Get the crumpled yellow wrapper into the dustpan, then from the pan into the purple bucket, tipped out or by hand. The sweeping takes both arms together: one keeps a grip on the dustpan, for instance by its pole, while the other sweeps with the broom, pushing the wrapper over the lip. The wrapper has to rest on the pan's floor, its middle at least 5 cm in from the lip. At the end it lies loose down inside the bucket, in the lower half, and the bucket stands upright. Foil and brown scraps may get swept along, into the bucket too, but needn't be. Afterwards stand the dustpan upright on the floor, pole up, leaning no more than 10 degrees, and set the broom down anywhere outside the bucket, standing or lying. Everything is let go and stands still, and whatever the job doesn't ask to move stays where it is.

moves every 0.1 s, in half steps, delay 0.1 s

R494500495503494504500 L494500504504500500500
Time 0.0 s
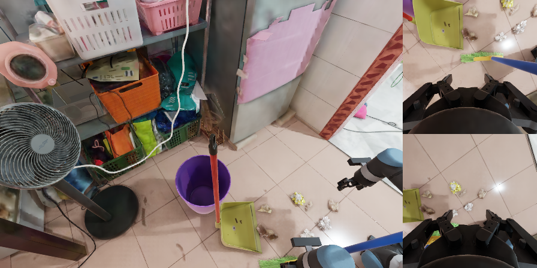C550 R675722352500600501600500503085 L588722273500600500600500502085

R487498486504488509500 L487500509506498501500
R472498472509472518500 L473502518514496503500
R460496459511462526500 L463504524517496502500
R451496450516452531500 L448506532528494503500
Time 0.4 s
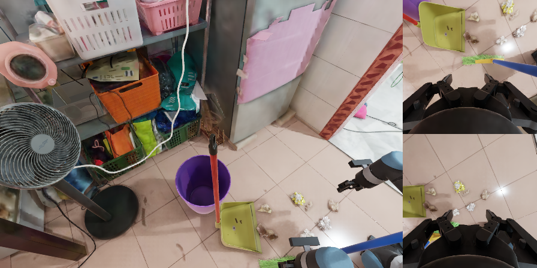C550 R672722349493600504599507514085 L585721275499600506600501503085

R449496447517452533500 L438508538530492502500
R449496445518450534500 L430510541536490505500
R451496446518450536500 L429510542536492505500
R454496445518448536500 L428512540538492506500
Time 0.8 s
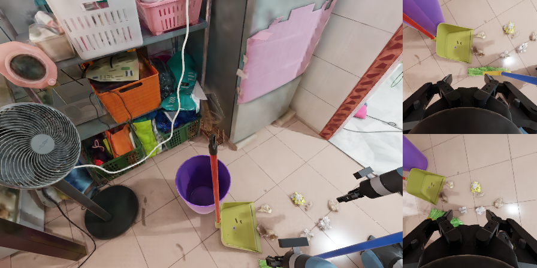C550 R662720340470595509587523545085 L574721283496596527600502508085

R454496445516448535500 L430512541537492503500
R455496443517450533500 L431512539537490503500
R455496443517450533500 L431512539537490503500
R456498441518450534500 L431512539537490503500
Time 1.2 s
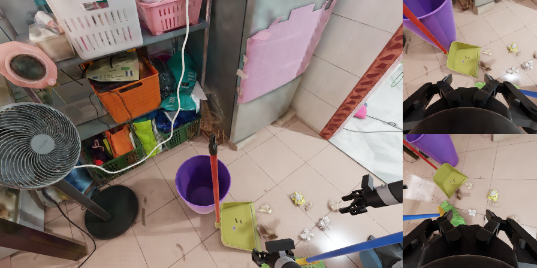C550 R654719330448585506561533572085 L561722291491587549599502514085

R457496440518450536500 L431512539537492503500
R459496439516450535500 L432512537537492503500
R459496439517450533500 L433514535536492505500
R461496440517448533500 L433514535537490503500
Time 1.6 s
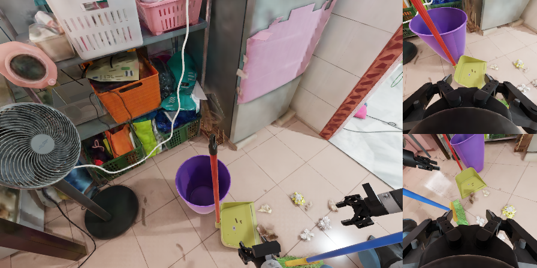C550 R647717321432573497532534588085 L549722298486574566598501519085

R460496437518450534500 L433514535537490503500
R463496436516450535500 L434512533537490503500
R462498433516450535500 L434512533537490503500
R462496433516448535500 L436512533537492503500
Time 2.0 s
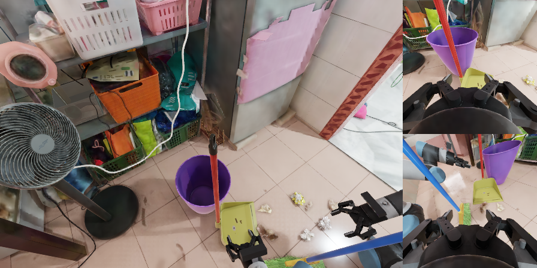C550 R640716310421559481496526596085 L537723305480556580597499525085

R463496432517448533500 L436512533537492503500
R467496434515452532500 L446510526530494502500
R468498434516454531500 L452508523526492502500
R475498451511466523500 L468506515517496502500
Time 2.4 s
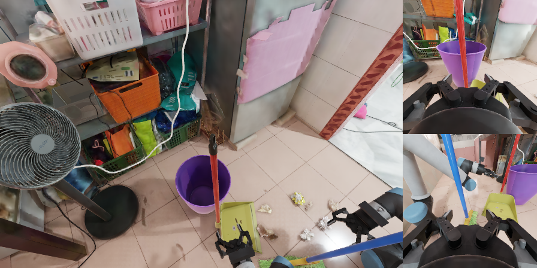C550 R633715297420543458458509590085 L525724311474534590596495529085

R482500464507474517500 L477506511513496502500
R492500485503488508500 L489506503
R497500492501494503500 L496504500
L499504497
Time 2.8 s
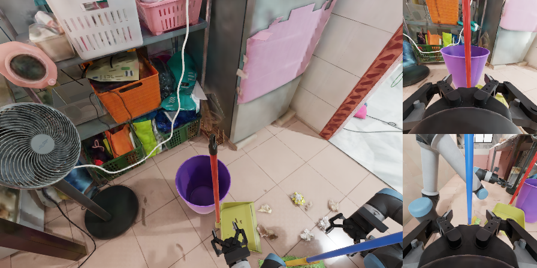C550 R630714291423537449444500583085 L521725313472527592595494531085

L499504497
L499504497
L498504499
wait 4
R494502495 L499502506
R485502490 L495502513
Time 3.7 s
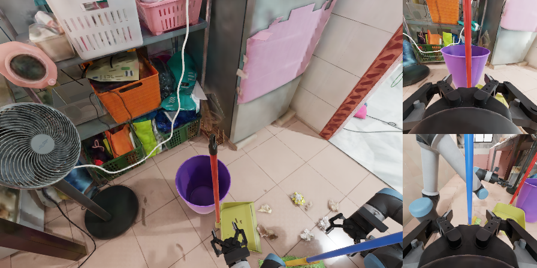C550 R630714291423538448444500583085 L521725313472527592595494531085

R472502481 L490502529
R461500476 L486500540499500497500
R456500468499498502488 L483500550499500497488
R452500466499498502488 L483498554500498500488
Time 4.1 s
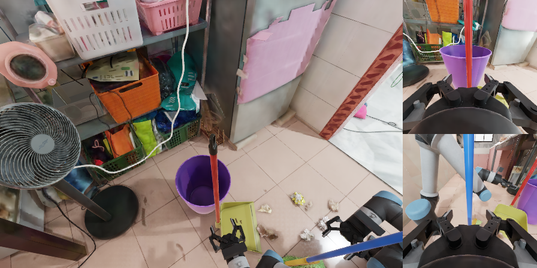C550 R624714288423538448444500583085 L519725318472528592595493531085

R459502470500500500477 L485500551500498500477
R464502475500500500488 L489498544500500500488
R475500483500500500478 L492498529500502500478
R481500488498500499489 L495498522500500500489
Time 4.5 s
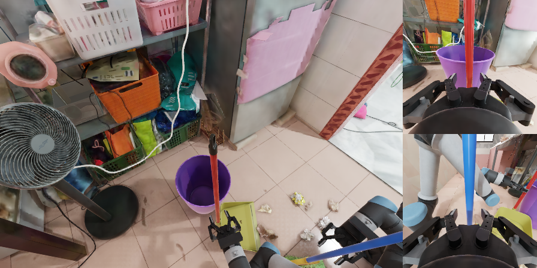C550 R617714283423538448444500583061 L516725325471528592595493532061

R494500495498500499460 L498500513500500500460
R498502499500500500460 L501498507500500500460
R500502500502500501460 L503498504501502503460
R500500500500500500467 L503498504501500503467
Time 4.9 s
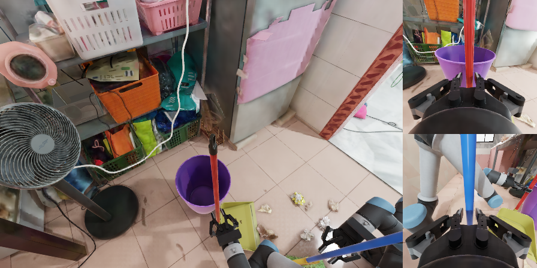C550 R616714282423537448444500583026 L516725327471528592595493532026

R500500500500500500482 L501498503500500500481
R500500500500500500481 L501498503500500500481
R500490500500500500481 L504488502500500500481
R500480500 L505476503
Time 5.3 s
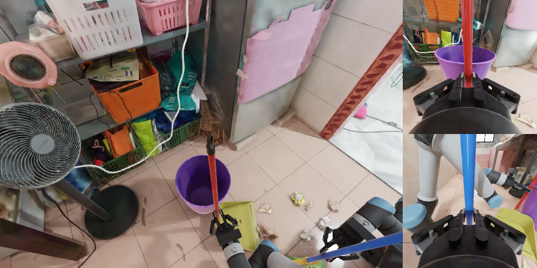C550 R616714282423538448444500583019 L516725327471528592595493532019

R500454500 L521454499
R498434499 L534440495
R500418500 L558442492
R500418500 L568456490
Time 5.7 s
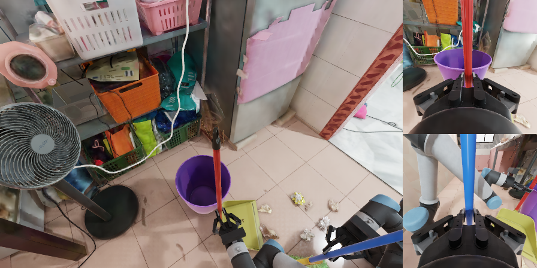C550 R615707282424538447444501583019 L520718327471528592594493532019

R500434500 L563476492
R500452500 L546484494
R500476500 L521492498
R501486498 L510492498
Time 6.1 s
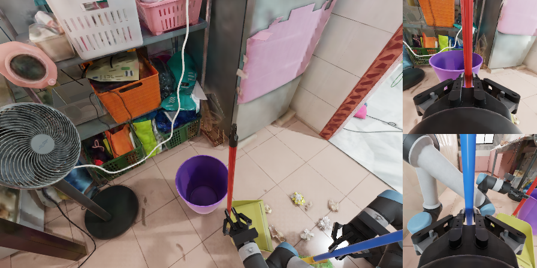C550 R615697282424538447444501583019 L529715326471528592594493532019

R500494500 L503494499
R500494500 L503494499
R500494500 L500494500
R498494499 L500494500
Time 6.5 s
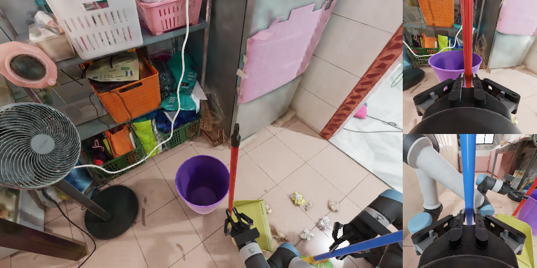C550 R616696282424538447444501583019 L530714326471528592595493532019

R500496500
hold
hold
hold
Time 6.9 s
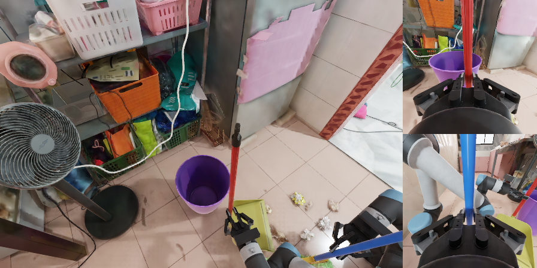C550 R616696282424537447443501583019 L530714326471528592595493532019

hold
R502498505 L511500514500504500490
R504500513 L520500531
R509500531502496501490 L547500567500510500490
R514500543 L563502593500514500490
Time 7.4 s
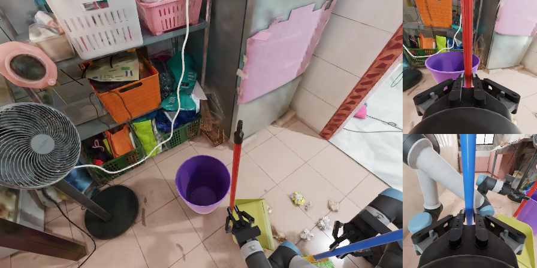C550 R616696283424537447443501582019 L532713329473528592595493530019

R520498562502492501490 L578502616500518500490
R524500571500492500490 L579504621500520500490
R530498583500488500490 L583504628500522500490
R533500584500488500490 L583504628500522500490
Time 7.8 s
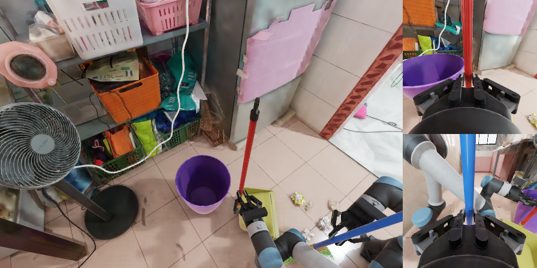C550 R620695294426537444439500579019 L546713349483527595598493520019

R539502587500488500490 L585504629500524500490
R540504585500488500490 L585504629500526500490
R543502583500488500490 L584504630500528500490
R546502582500486500490 L586504631499528502490
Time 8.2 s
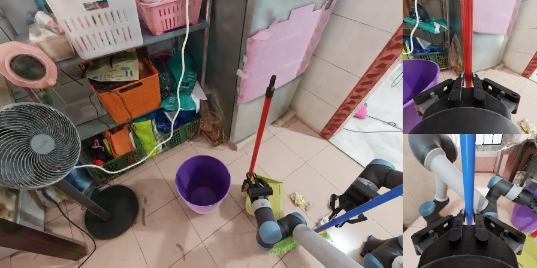C550 R626695309431537438434500575019 L561713371498527596600493504019

R551502580500486500490 L584504630499530502490
R554502579500484500490 L584504630499534502490
R559502573500484500490 L582504630500536500490
R563502570500484500490 L584506630500538500490
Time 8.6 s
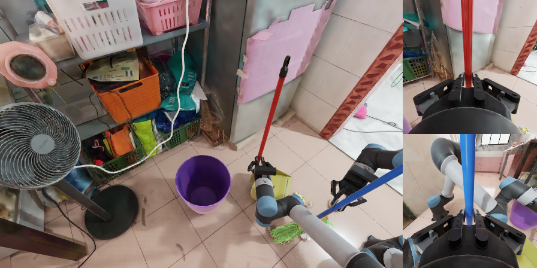C550 R634695322436537433428500569019 L574713392513527595599494488019

R566502565498486499490 L583506632500540500490
R566502560498486499490 L583508632500542500490
R558502545498486499490 L578506625500544500490
R552502535500488500490 L574508619499544502490
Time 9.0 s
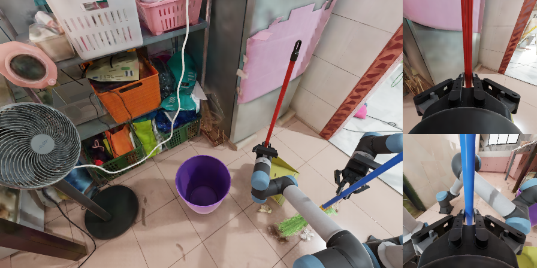C550 R647695335443537427421500562019 L590713418539527588592494461019

R536500521500492500490 L554506588499534502490
R528500516 L540508563499524502490
R514502507 L519508528500510500490
R507502504 L511508514
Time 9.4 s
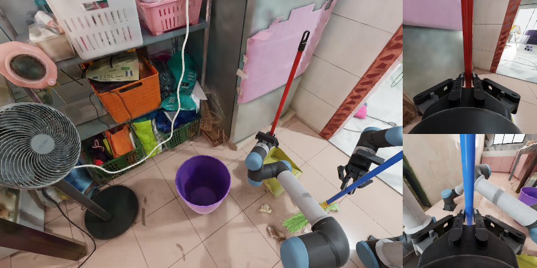C550 R653695339446538425419499558019 L599713433555528579583494444019

L502508501
L502506501
L502506501
L502506501
L502504501
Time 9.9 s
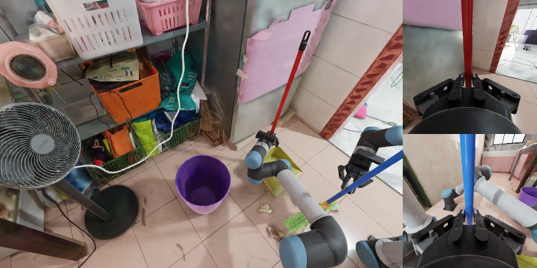C550 R653695339446538425418500558019 L600714434556527578582494443019

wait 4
R500510500 L500512500
R498520499 L500522500
R497542496 L500540500
R496558495 L500550500
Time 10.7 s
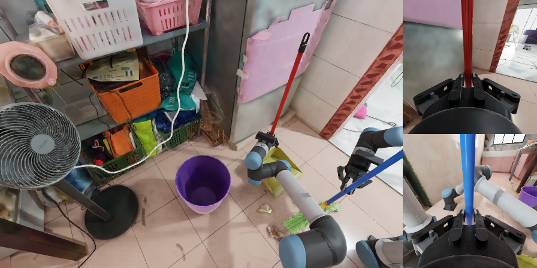C550 R653698339446537424418500558019 L600716434556527578582494443019

R496568495 L500552500
R496568495 L500544500
R496552495 L500528500
R495538497 L500516500
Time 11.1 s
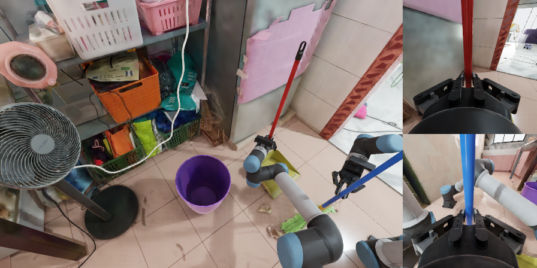C550 R653709338446537424418500558019 L600724434556527578582494443019

R491516509 L500508500
R487508520 L500506500
R476500546 L500506500
R467500564 L500506500
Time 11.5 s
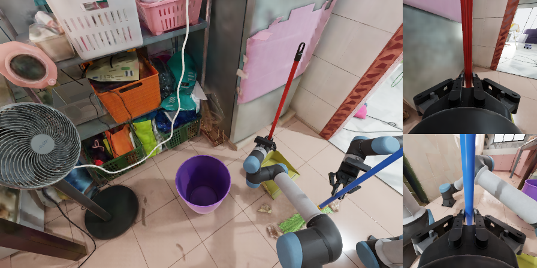C550 R651713341446537424418500558019 L600725434556527578582494443019

R457500584 L500506500
R455500587 L500504500
R454498591
R454498591500498500490
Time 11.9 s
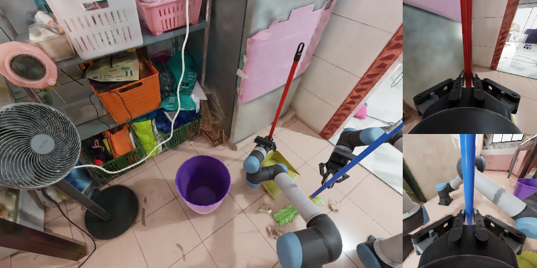C550 R645713355446537424418500558019 L600725434556527578582494443019

R456498590500490500490
R457496588500484500490
R455492583500480500490
R454488577500482500490
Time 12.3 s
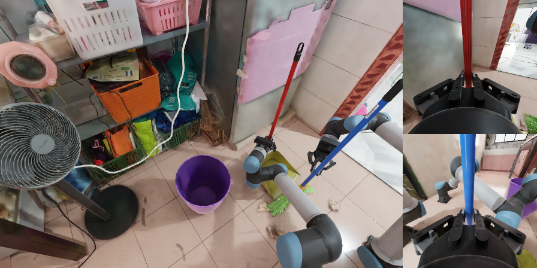C550 R637713371451537421415500552019 L600725434556527578582494443019

R453488570502484501490
R455488567502486501490
R457490559502488501490
R458494555500490500490
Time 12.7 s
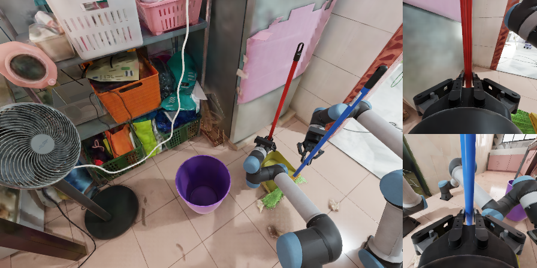C550 R630711383458537417411500545019 L600725434556527578582494443019

R467498537500494500490
R476498528
R497494501
R510490485
